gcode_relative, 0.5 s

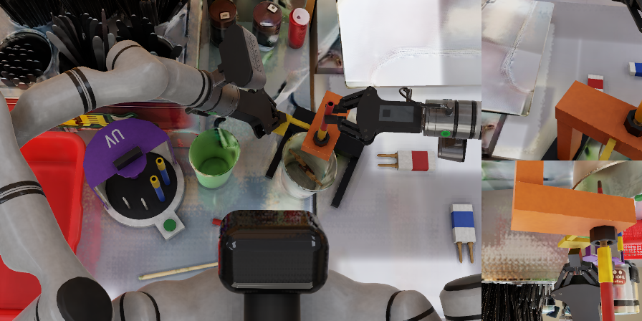R 331 -106 302, 14 97 -20, -99 14 0, 11. L 367 -32 201, 10 -64 -76, -99 -14 -1, 0. Camera -62 38 1220, 33 0 -95, -1 -100 0

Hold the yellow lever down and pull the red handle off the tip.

T1 G91 G1 X0.0 Y-1.5 Z-8.0 A0.0 B0.0 C0.0 S0.0
